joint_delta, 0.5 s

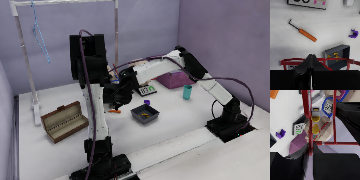R joints 74 140 120 -59 59 -36, 281 103 136, 85 -14 -51, 53 31 79, 4. L joints -17 93 72 -40 9 -27, 343 158 141, 40 -30 -86, 5 -93 35, 0. Camera -466 417 610, 78 -39 -49, -45 -89 1

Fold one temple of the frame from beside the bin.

R500500500500500500496 L485490465526484487500
